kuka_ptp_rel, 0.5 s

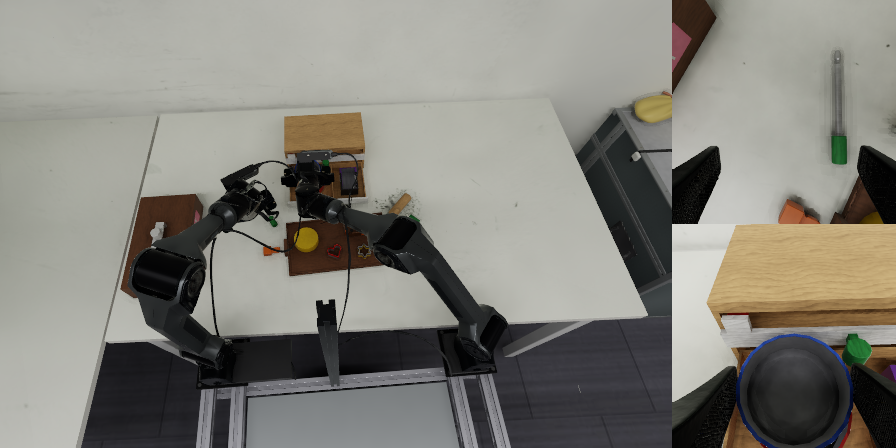R joints 48 141 -115 -67 43 91, 501 81 88, 84 4 -53, 3 -100 -3, 76. L joints -22 94 -59 26 46 -66, 350 244 102, 35 20 -91, 49 -87 0, 97. Camera -171 18 954, 49 -1 -87, -5 -100 -1

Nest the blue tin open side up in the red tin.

R: PTP_REL {A1 0.15, A2 -0.05, A3 0.05, A4 0.18, A5 0.04, A6 -0.05}
R: GRIP(64.9)
L: PTP_REL {A1 -0.02, A2 0.00, A3 0.22, A4 0.00, A5 0.00, A6 0.00}
L: GRIP(96.9)
